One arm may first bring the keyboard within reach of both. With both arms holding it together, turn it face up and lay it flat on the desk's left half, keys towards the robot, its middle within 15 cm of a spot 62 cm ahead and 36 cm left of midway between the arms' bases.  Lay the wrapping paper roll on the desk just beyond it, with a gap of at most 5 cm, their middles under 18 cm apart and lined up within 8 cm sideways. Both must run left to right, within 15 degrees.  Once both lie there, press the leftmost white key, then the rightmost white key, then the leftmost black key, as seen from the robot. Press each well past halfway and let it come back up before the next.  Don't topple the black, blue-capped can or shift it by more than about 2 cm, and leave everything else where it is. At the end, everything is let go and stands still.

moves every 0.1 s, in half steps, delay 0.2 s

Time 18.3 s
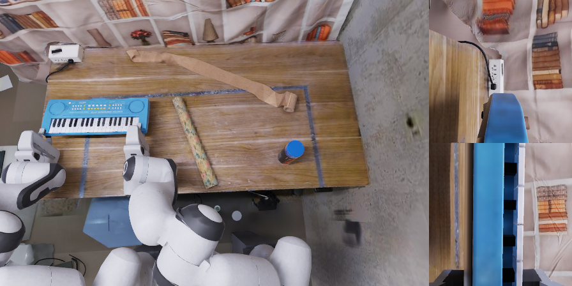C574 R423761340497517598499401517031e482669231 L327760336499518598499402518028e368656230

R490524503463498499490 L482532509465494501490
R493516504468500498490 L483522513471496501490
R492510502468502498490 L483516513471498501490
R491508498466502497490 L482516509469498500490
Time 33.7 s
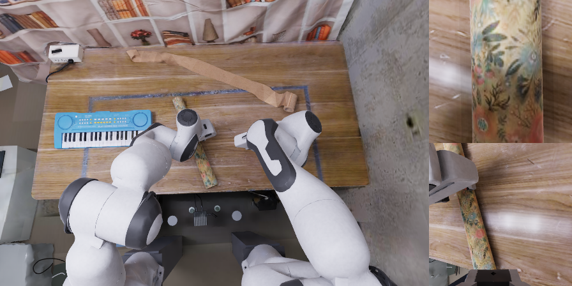C574 R530734308450587498587550504000e549625209 L477783327501600497594500534077e442650253

L505516511505494503495
L505508511507494502495
L503506510507494502494
L502506508505494503494
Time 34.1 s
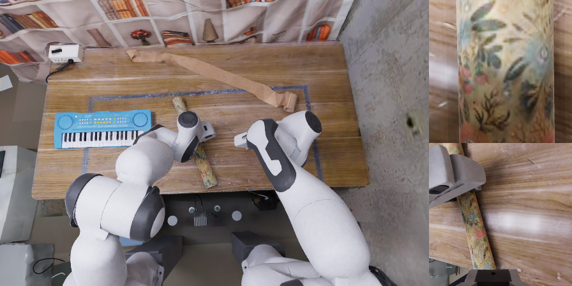C574 R530734308450587498587550504000e549625209 L478786327501600497594500534070e443652255

L502508506505494503494
L502508506505494503494
L502508506505494503494
L502508506505494503494
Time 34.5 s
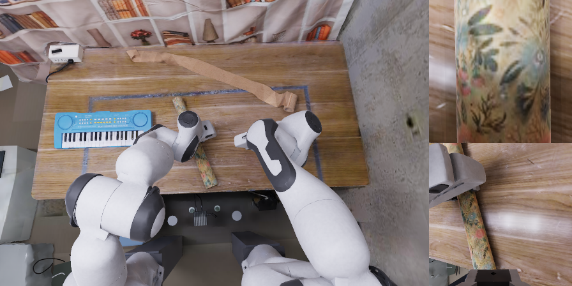C574 R530734308450587498587550504000e549625209 L478786327501600498594500534056e443652255

L502508506505494503494
L502508506505496503495
L501508504504496501494
L501508504504498499495
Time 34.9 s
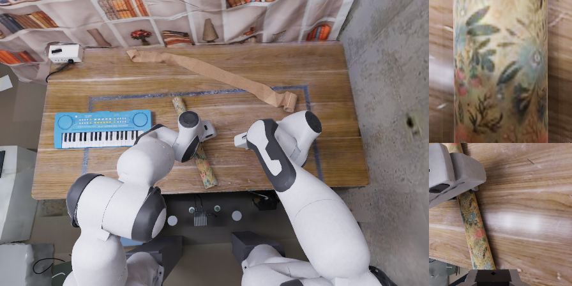C574 R530734308450587498587550504000e549625209 L478786327500600498594501535051e444652255

L501508504504498499495
L501486504504498499507
L501462504
L501422504
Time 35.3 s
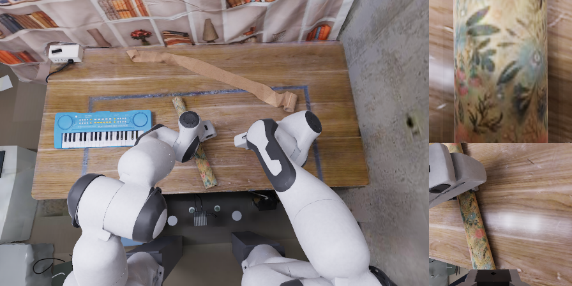C574 R530734308450587498587550504000e549625209 L478786327500600498594501535051e444652254

L499384502
L477358508502490499500
L453346510500482500500
L428380517500474500500
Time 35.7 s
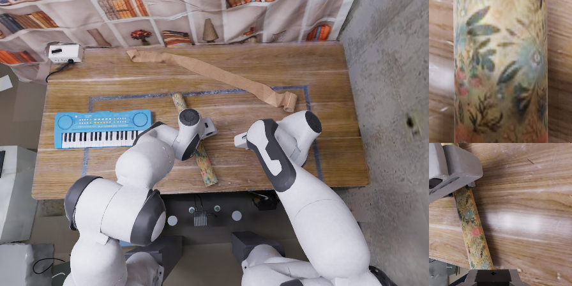C574 R530734308450587498587550504000e549625209 L478780330500600500594500535051e443650252

L411420521498470499500
L404458521497468497500
L432482510497474495500
L437490512496474493500
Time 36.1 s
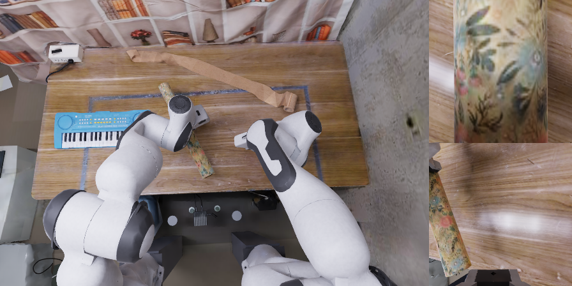C574 R530734308450587498587550504000e549625209 L469764335497600502590502544051e439643245

L441490518496472493500
L430488527496468493500
L445488525496474493500
L442490530496474493500
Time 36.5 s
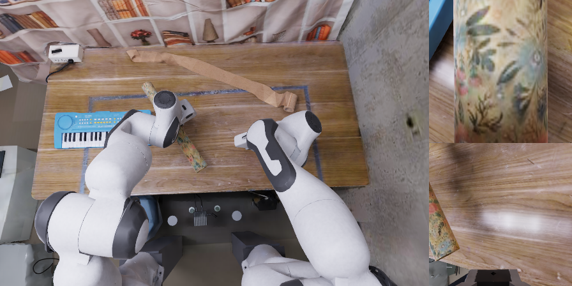C574 R530734308450587498587550504000e549625209 L457763339497600501584502555051e436642246

L439494535496472493500
L432496539498468492500
L447498533498474492500
L443500536498474492500
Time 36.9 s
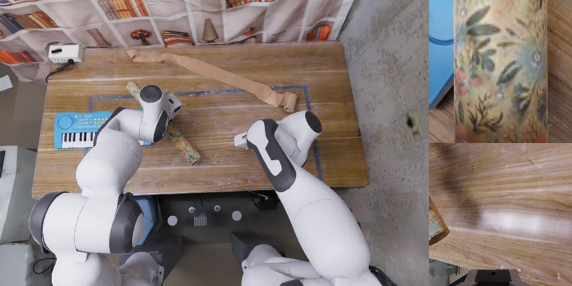C574 R530734308450587498587550504000e549625209 L446762343497600501576502565051e433643247

L441498536496472493500
L433496543496468493500
L447496535498474492500
L444496538498474492500
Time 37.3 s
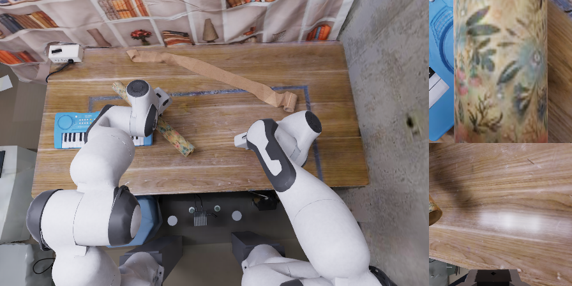C574 R530734308450587498587550504000e549625209 L436762348497600501568502574051e431645250

L440498539498472492500
L431498543498468492500
L446498537498474492500
L444498538500474492500
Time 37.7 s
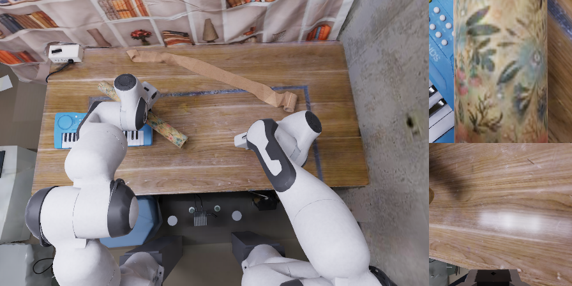C574 R530734308450587498587550504000e549625209 L424761354496600500557502582051e428647253

L440498541500472492500
L433496544500468492500
L446496537498474492500
L442496540499474490500
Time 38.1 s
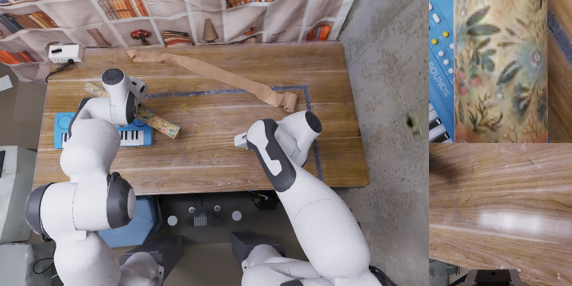C574 R530734308450587498587550504000e549625209 L415762358496600501548501588051e426650256

L439498543499472490500
L430498547499468490500
L444498539500474492500
L443498542500474492500
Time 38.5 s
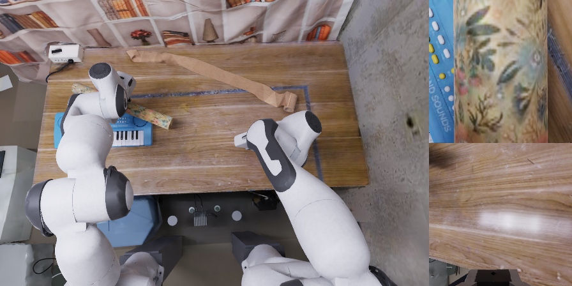C574 R530734308450587498587550504000e549625209 L403761364496600500534501594051e422654260

L441498544500472492500
L432496549501470489500
L445496543502476491500
L439500545502474491500
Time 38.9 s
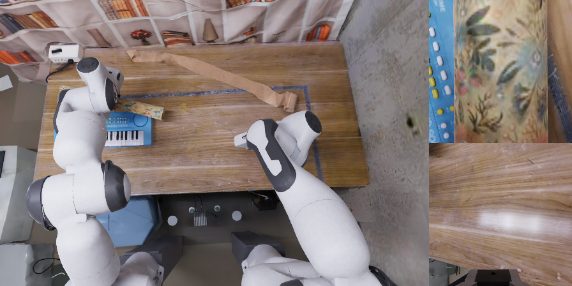C574 R530734308450587498587550504000e549625209 L394761368496600499524502597051e420659263

L437504545502472491500
L431506551501470489500
L436532548501474489500
L443556544501476489500
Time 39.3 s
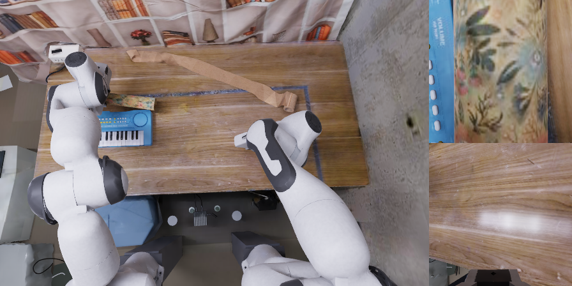C574 R530734308450587498587550504000e549625209 L382762374496600499510501599051e415666267

L465556534502482491500
L486566526502488491500
L499562521502494491500
L505548517504496491500
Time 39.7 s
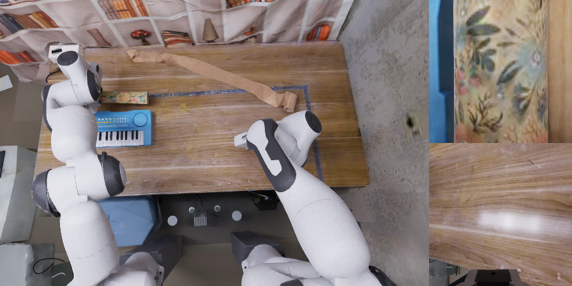C574 R530734308450587498587550504000e549625209 L374769377496600498502502600051e412675271

L504542515506496490500
L502534516508496492500
L502530514508496492500
L502526514508496490500
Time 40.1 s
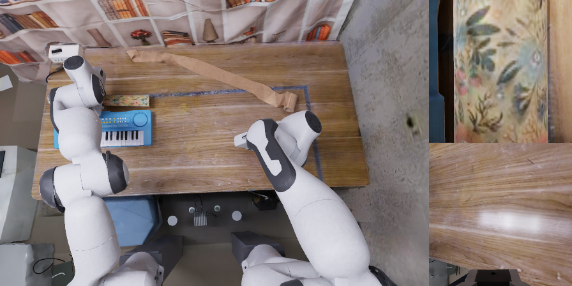C574 R530734308450587498587550504000e549625209 L375779378496600497502503600051e411682274

L504520514506496490500
L502516514506496490500
L502514514508496490500
L502514514508494490500
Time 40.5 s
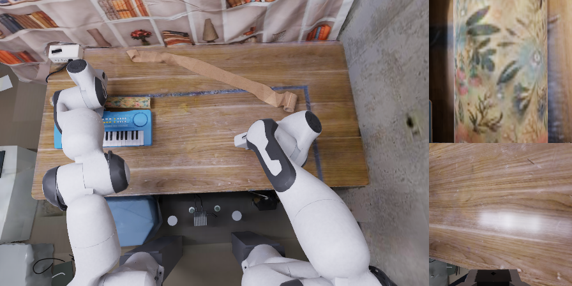C574 R530734308450587498587550504000e549625209 L375783378496600497502503600051e411684274

L501518512508494490500
L501516512508496490500
L502512514508496492500
L504508514508496492500
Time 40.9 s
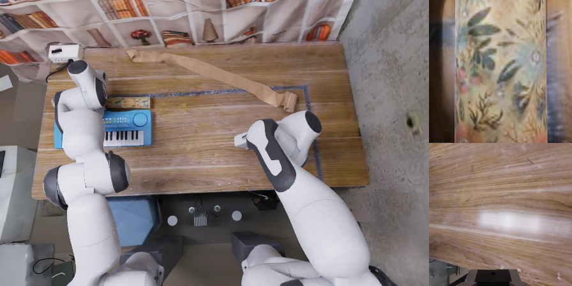C574 R530734308450587498587550504000e549625209 L374784378496600497501503600051e411686275

L504504514508496490500
L504502514506496490500
L504500514506496490500
L503502512506496490500
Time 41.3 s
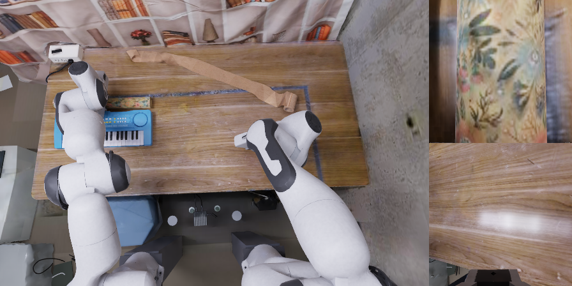C574 R530734308450587498587550504000e549625209 L374786378496600497501503600051e411686275

L503502512506496490500
L503502510506496490500
L503500510506496490500
L503502510506496490500
L503502510506496490500
L503500510506496490500
L503500510506496490500
L503500510506496490500
L503500510506496490500
L503500510506496490500
L504502507506496490500
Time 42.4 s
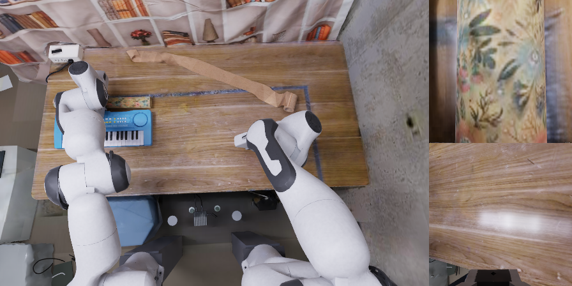C574 R530734308450587498587550504000e549625209 L374786378496600497501503600051e411687275

L503504505504498493500
L502504501
L502504501
hold
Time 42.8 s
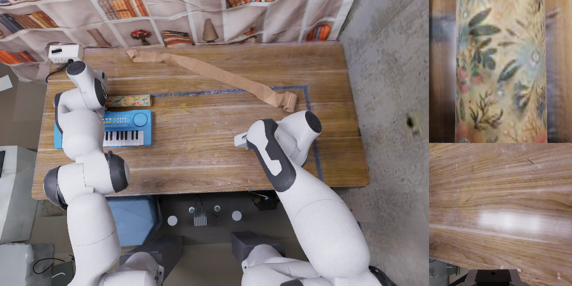C574 R530734308450587498587550504000e549625209 L374785379499600499499501600051e410687275

hold
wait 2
L502500499501502498516
L502500499499502498516
L500500500500502500511
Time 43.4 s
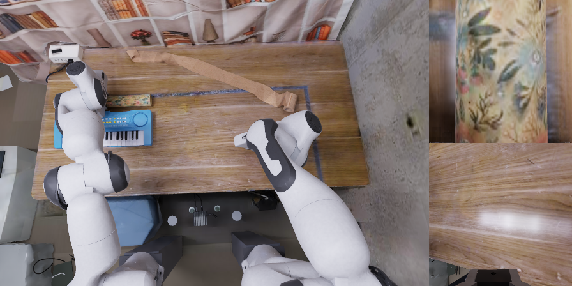C574 R530734308450587498587550504000e549625209 L375786379500600500499500600055e410687275

L499500498
hold
hold
hold
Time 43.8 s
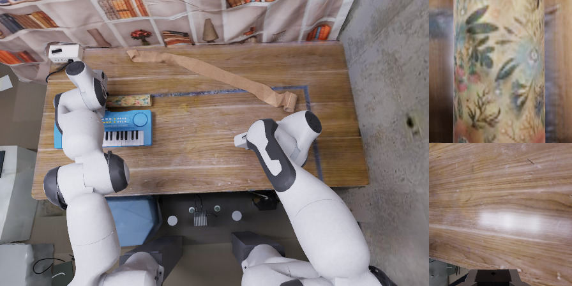C574 R530734308450587498587550504000e549625209 L375786380500600500499500600064e410687275

hold
L499484498
L499466498
L499436498
L500408494
L499412490
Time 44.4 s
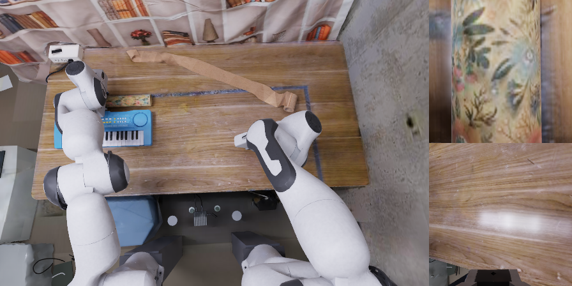C574 R530734308450587498587550504000e549625209 L375785380500600501499499600064e410687275

R476508504 L493406473498510499493
R454514508502502501500 L484408457499518498493
R429524513 L475434438501526496486
R410530513 L472458427502532493486
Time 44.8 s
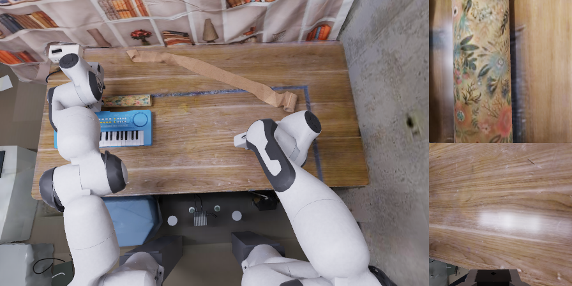C574 R529734309451587498587549504000e549625210 L374773383500600504502496600056e409682273

R406532512 L476478424504532493486
R405534515503502503500 L480490425508532492486
R406532519 L485496425508534492486
R411528521 L489494428508534492486
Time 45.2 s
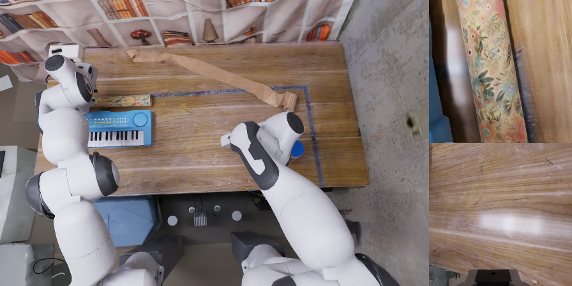C574 R517738310451587499587549504000e547626213 L368768377503600506518493598031e407674270

R407528522503502503500 L489490428508534492493
R405528525503502505500 L488488431510534491489
R407528524503504505500 L488488431510534491500
R405530525503504503500 L488488431510534491500
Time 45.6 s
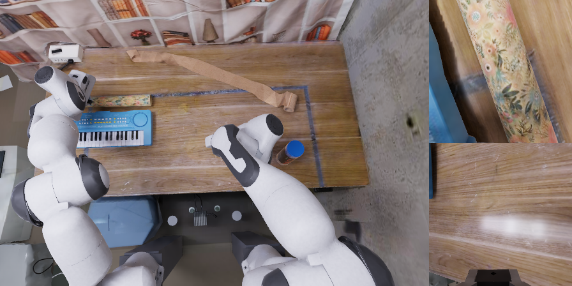C574 R503743312452587501587548505000e543627220 L363770370509599511537486592000e401669266

R405532525 L487488429510534491500
R407530524503502503500 L489488433509534494500
R405530525503502505500 L489490433509534494500
R405532525503504505500 L489490433511534493500
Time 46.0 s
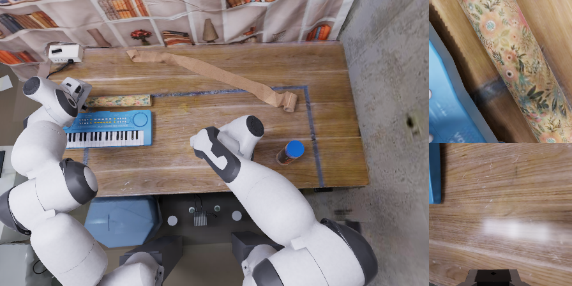C574 R491747313452588502587548506000e540629226 L358770365515598515550480584000e397666262

R407530524503504503500 L491490434511534493500
R405532525 L490490432511534493500
R403532525503504503500 L490490432511534493500
R408530526503504503500 L491490434509534494500
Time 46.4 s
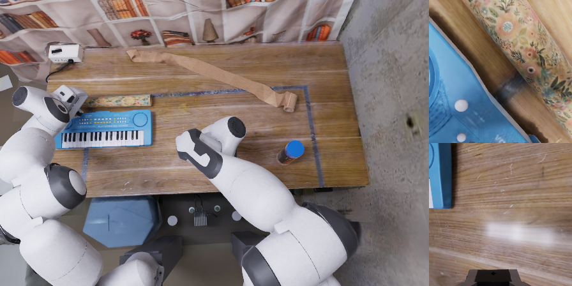C574 R478751315451587504587548506000e535632233 L354771358521596517563473573000e391663258

R406532527503504505500 L491490434509534494500
R404532527503504503500 L491490434509536494500
R408532526503504503500 L495488435508536492500
R405532525 L495488433508536492500
